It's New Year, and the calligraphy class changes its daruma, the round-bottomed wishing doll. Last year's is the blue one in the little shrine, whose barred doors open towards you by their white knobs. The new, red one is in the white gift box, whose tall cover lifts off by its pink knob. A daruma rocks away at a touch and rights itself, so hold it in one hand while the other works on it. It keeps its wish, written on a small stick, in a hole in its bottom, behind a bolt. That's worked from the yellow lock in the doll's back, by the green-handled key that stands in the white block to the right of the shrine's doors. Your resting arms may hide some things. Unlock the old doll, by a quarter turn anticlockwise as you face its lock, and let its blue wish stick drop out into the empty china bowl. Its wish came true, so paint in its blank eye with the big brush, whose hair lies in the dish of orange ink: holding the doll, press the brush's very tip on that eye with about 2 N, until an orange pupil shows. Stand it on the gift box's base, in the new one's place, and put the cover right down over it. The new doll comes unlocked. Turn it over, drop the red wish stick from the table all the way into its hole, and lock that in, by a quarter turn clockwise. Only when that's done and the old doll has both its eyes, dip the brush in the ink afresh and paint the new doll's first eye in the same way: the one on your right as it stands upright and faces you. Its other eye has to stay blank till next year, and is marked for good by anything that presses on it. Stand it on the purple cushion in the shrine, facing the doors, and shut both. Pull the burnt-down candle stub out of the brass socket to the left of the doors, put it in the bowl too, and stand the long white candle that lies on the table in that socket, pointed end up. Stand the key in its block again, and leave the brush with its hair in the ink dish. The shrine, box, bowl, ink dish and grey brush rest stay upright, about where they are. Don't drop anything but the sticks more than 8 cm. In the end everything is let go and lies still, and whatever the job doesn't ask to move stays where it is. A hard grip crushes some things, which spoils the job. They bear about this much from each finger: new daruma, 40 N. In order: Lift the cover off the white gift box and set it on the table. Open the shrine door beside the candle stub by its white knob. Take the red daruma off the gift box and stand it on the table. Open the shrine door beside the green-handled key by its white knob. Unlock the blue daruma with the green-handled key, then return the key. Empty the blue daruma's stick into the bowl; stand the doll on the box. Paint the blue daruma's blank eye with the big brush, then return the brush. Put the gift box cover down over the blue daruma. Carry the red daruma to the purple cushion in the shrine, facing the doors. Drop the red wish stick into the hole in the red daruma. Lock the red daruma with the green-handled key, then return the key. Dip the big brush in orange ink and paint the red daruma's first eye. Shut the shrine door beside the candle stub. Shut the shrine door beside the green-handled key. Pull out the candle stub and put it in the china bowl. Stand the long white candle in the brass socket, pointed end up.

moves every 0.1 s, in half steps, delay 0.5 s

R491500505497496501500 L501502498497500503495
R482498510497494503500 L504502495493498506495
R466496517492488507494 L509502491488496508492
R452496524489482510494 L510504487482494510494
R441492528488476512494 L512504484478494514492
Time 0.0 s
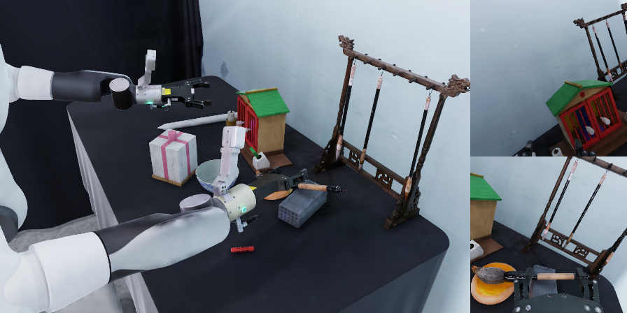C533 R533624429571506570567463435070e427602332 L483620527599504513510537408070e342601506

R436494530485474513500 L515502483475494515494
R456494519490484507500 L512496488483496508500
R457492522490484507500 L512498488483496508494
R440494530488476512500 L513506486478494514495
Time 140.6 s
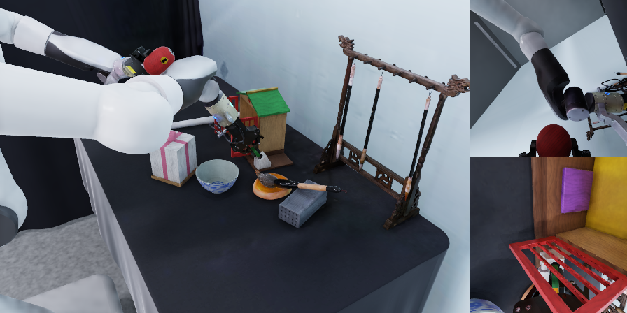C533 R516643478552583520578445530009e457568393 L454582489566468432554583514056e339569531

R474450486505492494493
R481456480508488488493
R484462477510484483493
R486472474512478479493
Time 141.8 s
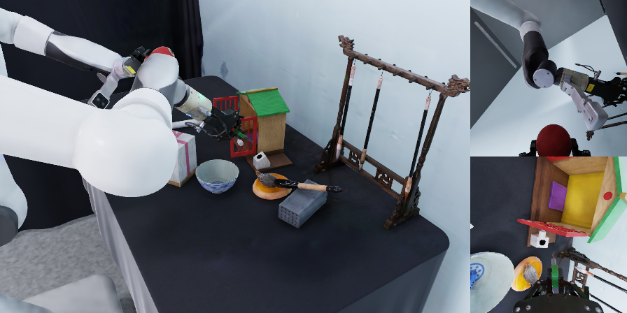C533 R504623470562565544553424537008e465567363 L454582489566468432554583514056e339569531

R486486467513476477493
R481480474510476478493
R478478477509476480493
R471468487509472480493
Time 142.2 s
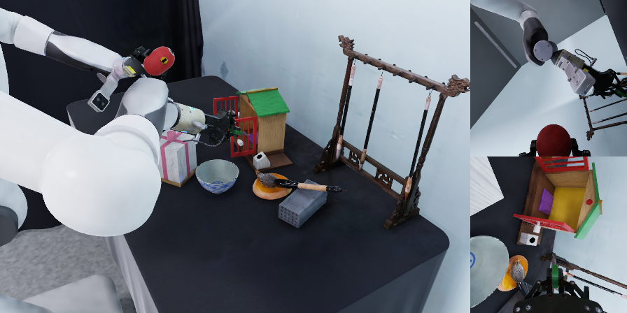C533 R501617464561546564529411535009e462568345 L454582489566468432554583514056e339569531

R466468489507472479493
R462460496507472479493
R459456499507470479493
R459452499507470479493
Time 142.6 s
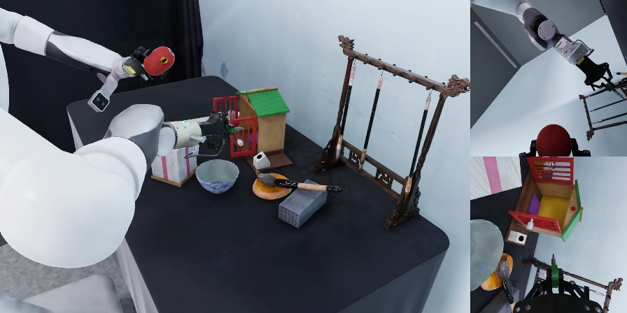C533 R497612460554529579507405530009e459566333 L454582489566468432554583514056e339569531

R459454499505470480493
R458452500506470478493
R460452501507470479493e490490482
R458454500507470481493e491492485
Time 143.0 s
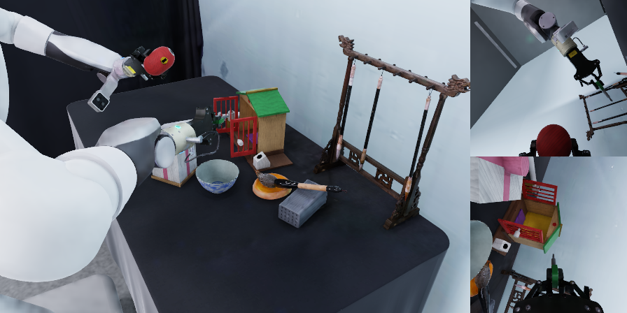C533 R488604459539517591486404524009e456562326 L454582489566468432554583514056e339569531

R461454499507472481493
R462454500507472479493
R462452500508470477493
R464456506507474481493
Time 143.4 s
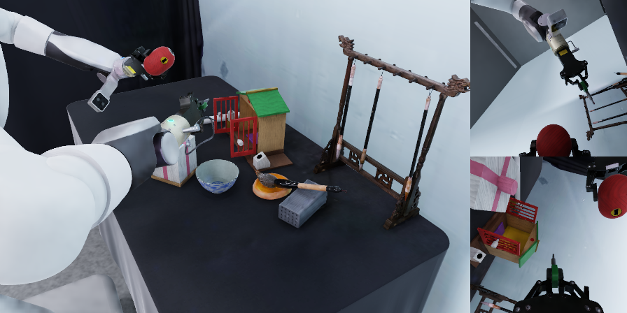C533 R479596459521510597469406516009e455558322 L454582489566468432554583514056e339569531

R470460513506478483493
R477472516505484489493
R487482514503492495493
R491488511502494496493
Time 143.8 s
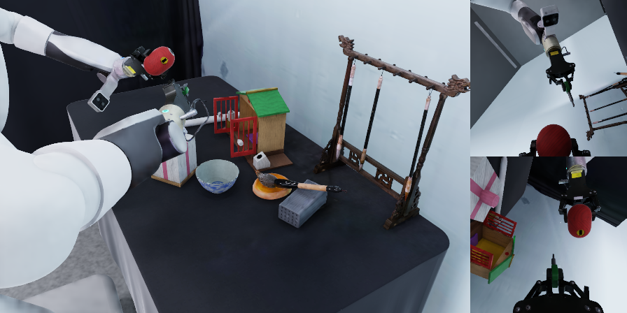C533 R468586459496503600452412501009e454556321 L454582489566468432554583514056e339569531

R491490511502494496493
R496492509
R498494510
R498496514
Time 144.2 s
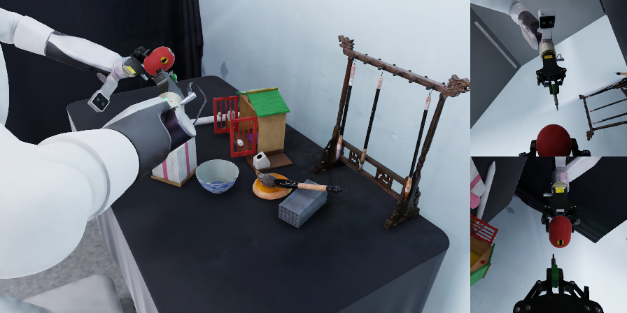C533 R464581461486501599446416493009e455555322 L454582489566468432554583514056e339569531

R498496510
R500496504
R501496503
R501496503
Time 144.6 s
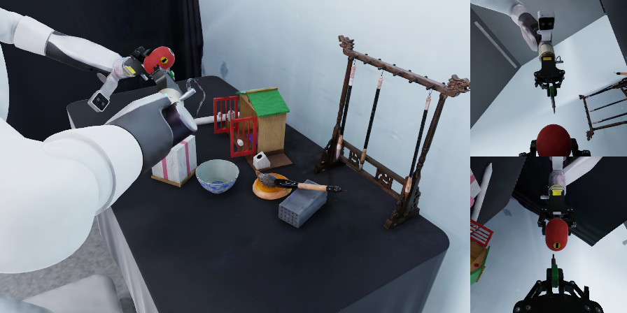C533 R462580463483501599445417491009e456555323 L454582489566468432554583514056e339569531

R501496503
R501496503
hold
hold
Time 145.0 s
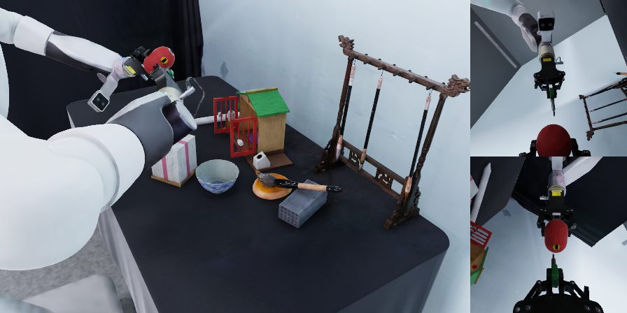C533 R462580464483501599445417491009e457555324 L454582489566468432554583514056e339569531

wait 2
R498498504
R497496507498498499493
R492494512
R491492514496498500493
R490494513
R490492508
R491496509
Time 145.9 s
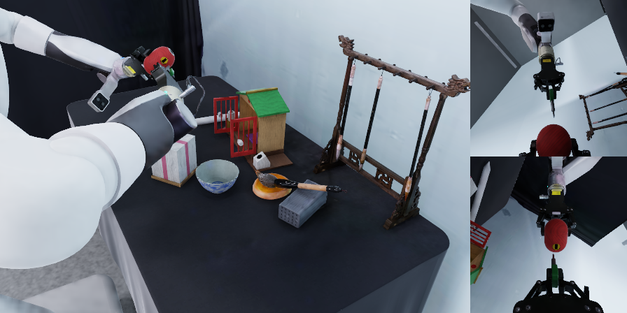C533 R461580465483501598445417491009e457555325 L454582489566468432554583514056e339569531

R494498513
R493498510
R497498507
R497500505
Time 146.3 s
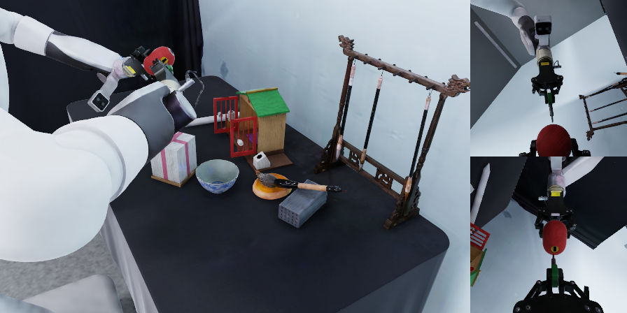C533 R461579467482503598445417493009e458555326 L454582489566468432554583514056e339569531

R498500504
hold
hold
hold
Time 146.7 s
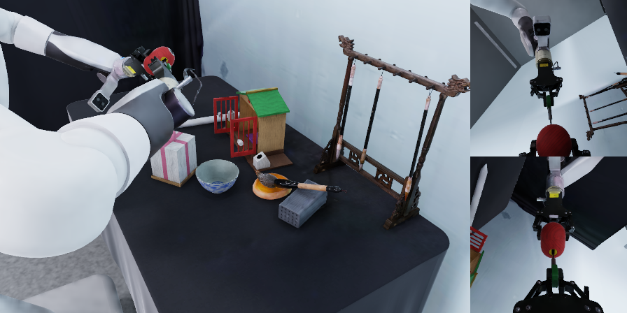C533 R459578469482503598445417492009e459555328 L454582489566468432554583514056e339569531

R499500502
R500502504
R499502506
R499502506
R498502508
R498502510
R497500512
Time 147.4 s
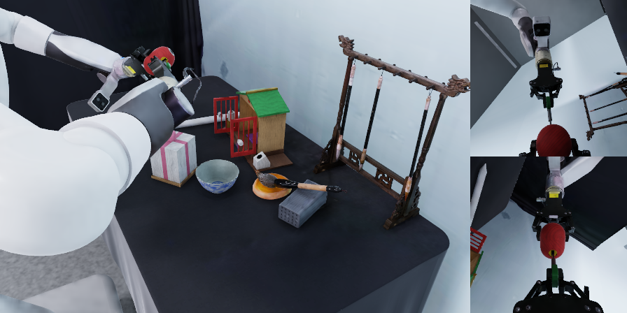C533 R459578470482503598445417492009e460555329 L454582489566468432554583514056e339569531

R498500510
R498500510
R498502510
R498500508
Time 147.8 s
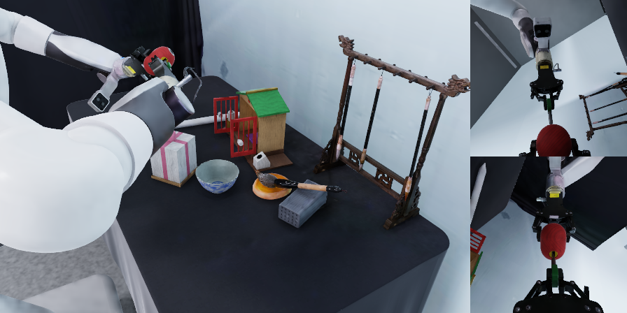C533 R459578471482503598444417492009e460556330 L454582489566468432554583514056e339569531

R497500505
hold
hold
hold
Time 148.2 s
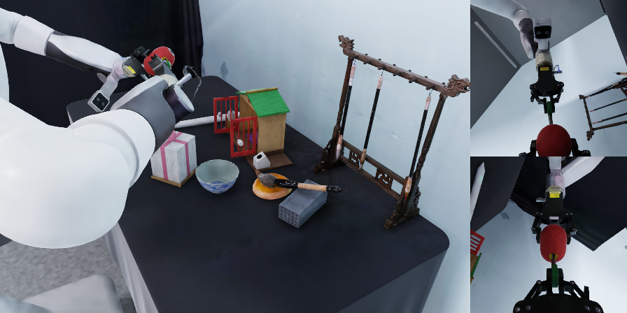C533 R459578473482503598445417492009e461556332 L454582489566468432554583514056e339569531

hold
R500500500495500515493
R501500498492500532493
R499500497491502549493
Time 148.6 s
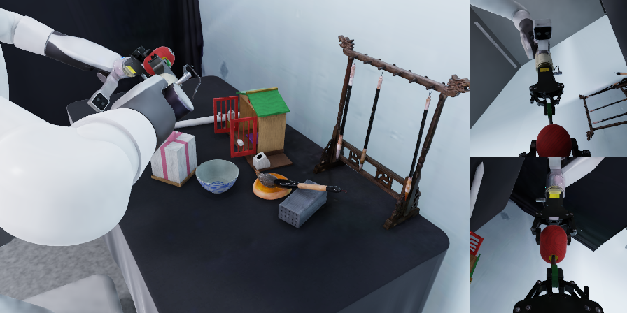C533 R459578474482503598445417492009e461556332 L454582489566468432554583514056e339569531

R501500498489502563493
R501500498487502571493
R500500500486502573493
R500500500485502575493
R501500498487502576493
R501498498487502576493e495518497
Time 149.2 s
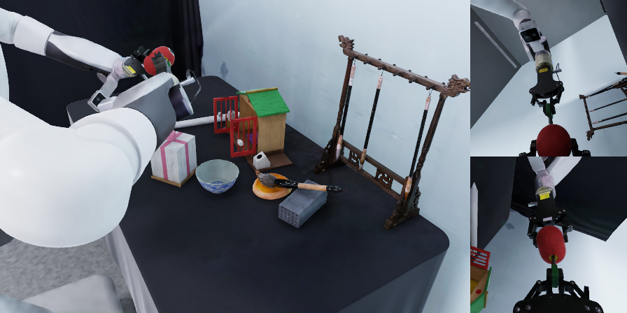C533 R458578474481504598478403499009e461557332 L453582489566468432554583514056e339569531

R500498500485502575493e495518497
R502498501487502571493
R502498501489502567493
R502498501490502555493
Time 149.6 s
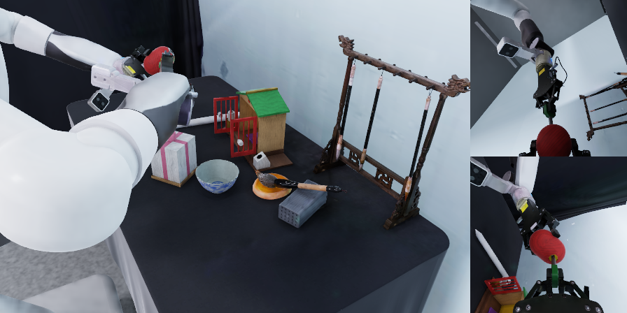C533 R459578474481503598535407510009e461558332 L453582489566468432554583514056e339569531

R503498499493502545493
R501498498495502531493
R500498500497502516493
R500496500502500492493
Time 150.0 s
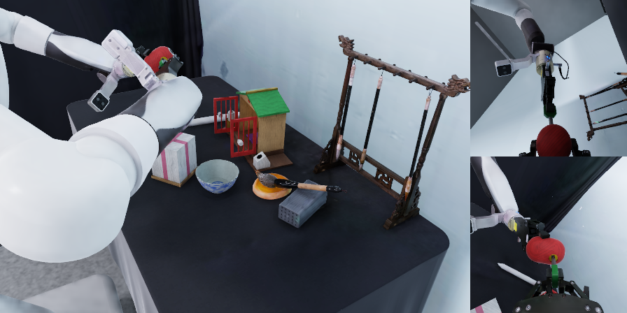C533 R459578474481503598579441518009e460561332 L453582489566468432554583514056e339569531

R501498498507500470493
R503498495506500478493
R504498491502500492493
R505498485
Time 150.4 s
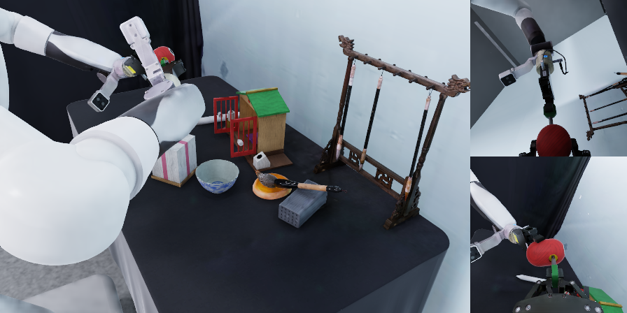C533 R459578474481503598590461519008e460561332 L454582489566468432554583514056e339569531

R505498480
R507498475
R505498469
R509502471
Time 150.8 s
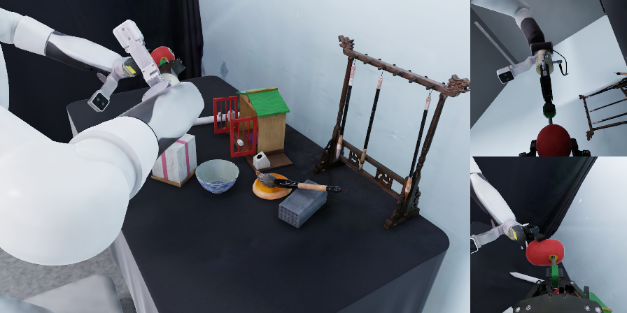C533 R459578474481503598585450518009e460561331 L454582489566468432554583514056e339569531

R513506477497502501493
R526520481489504499493
R537530482482506496493
R551538486478510494493
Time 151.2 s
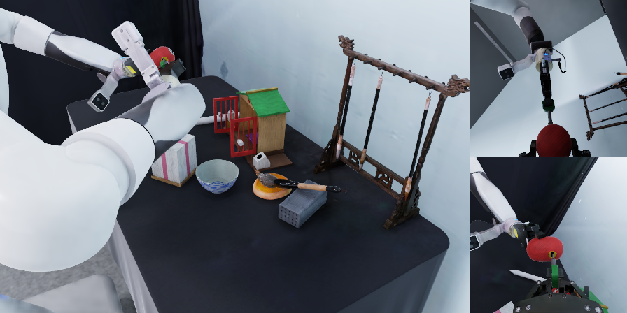C533 R460578470481503598584448518009e458560328 L454582489566468432554583514056e339569531

R557544491475512493493e502498501
R544534496480508495493
R543530502482508496493
R548544505476510495493
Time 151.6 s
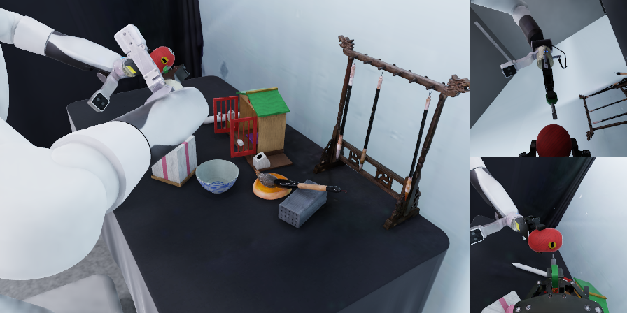C533 R464581465483510598584449520009e457558325 L454582489566468432554583514056e339569531

R544536505478508494493
R544534505479508493493
R553542505475510493493
R544536505478508494493
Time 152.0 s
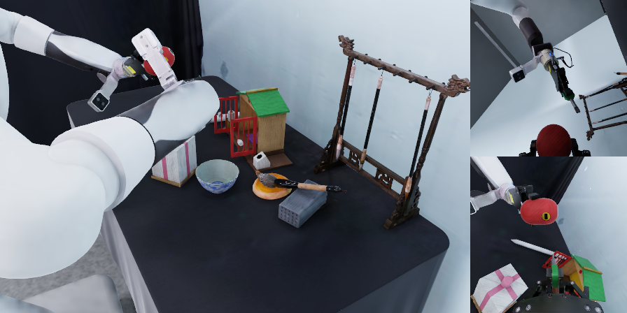C533 R473589464490525596584450522009e457557325 L454582489566468432554583514056e339569531

R543534507478508494493
R549542507475510493493
R541532508481508493493
R535532510479510493493
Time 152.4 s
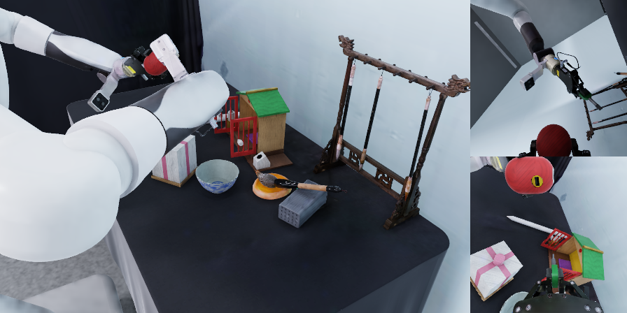C533 R483598464498542591583451525009e460556330 L454582489566468432554583514056e339569531

R541544512470514488493
R531540519469514486493
R520534523471516487493
R518532524472516485493
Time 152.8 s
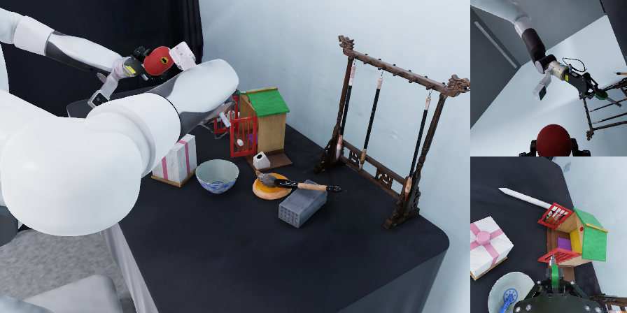C533 R493607466506558581583452527009e464555338 L454582489566468432554583514056e339569531

R516532527473514483493
R516530527471516482493e504506583
R515532525470516484493e498506590
R510534527473516487493
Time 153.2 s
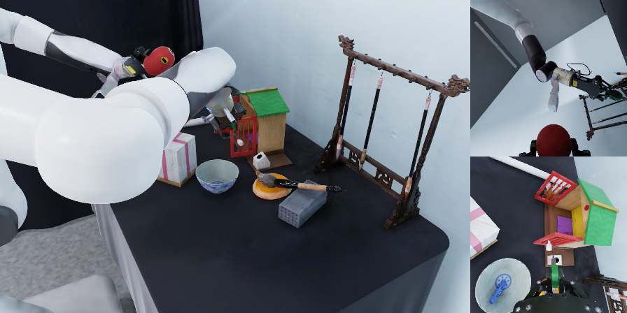C533 R501616467521573565583452528009e467554349 L454582489566468432554583514056e339569531

R511534523474514486493
R507518519484508491493
R507514514488506492493
R515516507488508492493
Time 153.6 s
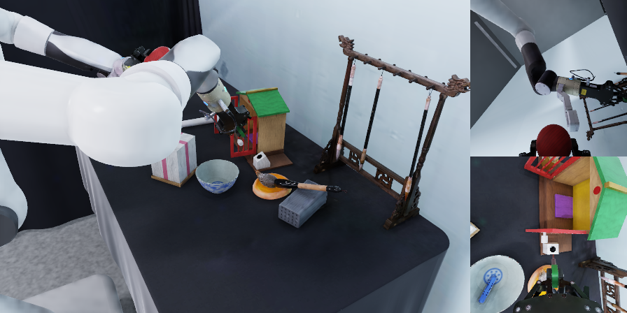C533 R505623471537582544581448528009e468553365 L454582489566468432554583514056e339569531

R508518512489504495493
R507512508493502497493
R507510503495502496493
R510510502
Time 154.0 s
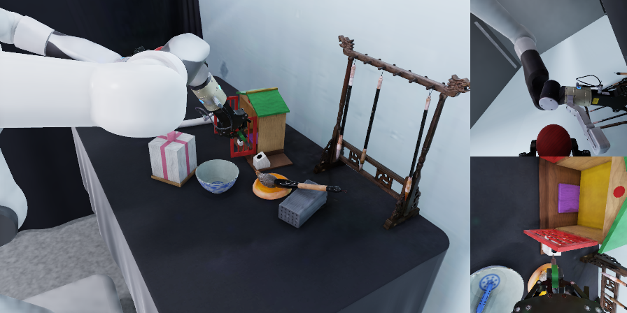C533 R507628474546584530579447529009e466554379 L454582489566468432554583514056e339569531

R509512504496502498493e493494521
R507512503e493492521
R509504504
R508504502
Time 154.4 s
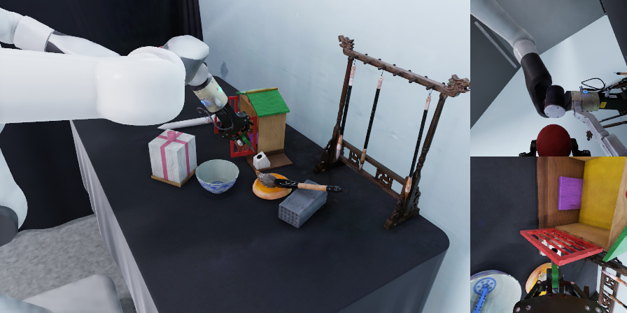C533 R509631476549584522579446530009e464554386 L454582489566468432554583514056e339569531

R506502501
hold
hold
hold
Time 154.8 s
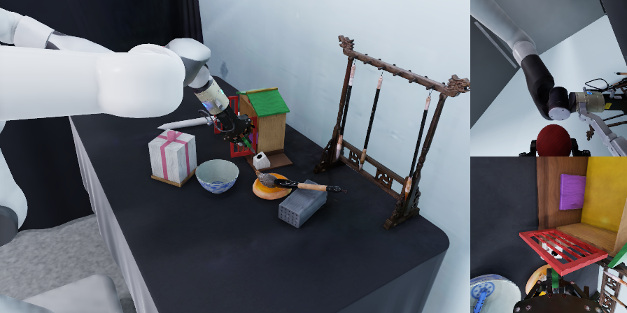C533 R510634476550584520579446530009e463554389 L454582489566468432554583514056e339569531

R502504501
R502504501
R504506502
R505508503
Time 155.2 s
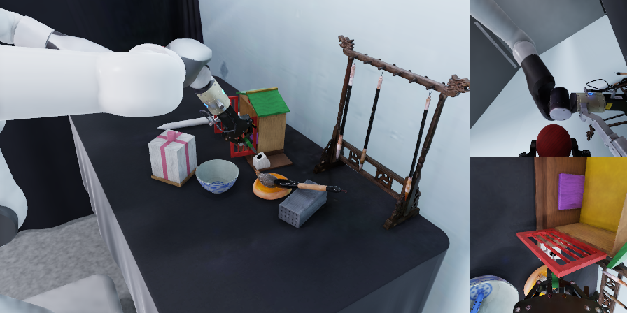C533 R510634476550584520579446530009e463554389 L454582489566468432554583514056e339569531

R506510501
R506512501
R508512502
R507512503
R505512503
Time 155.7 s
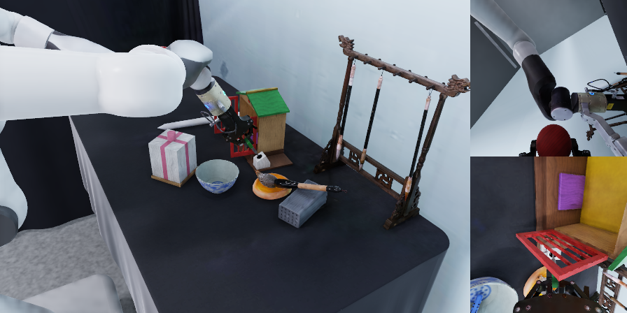C533 R511635477550584521578446530009e462554390 L454582489566468432554583514056e339569531

R505512503
R504510502
R504510502
R505512503
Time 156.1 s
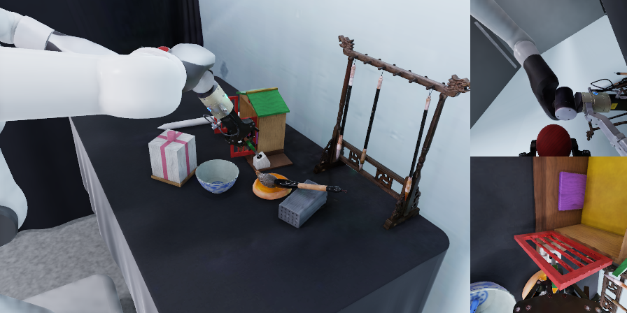C533 R512637477550584521578446530009e462555391 L454582489566468432554583514056e339569531

R504510500
R504510502
R505512503
R504512502
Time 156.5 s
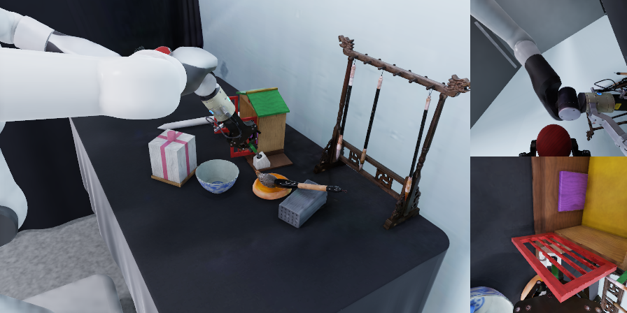C533 R514639478551584521578445530009e461557393 L454582489566468432554583514056e339569531

R504508500
R504508502
R502506501
hold
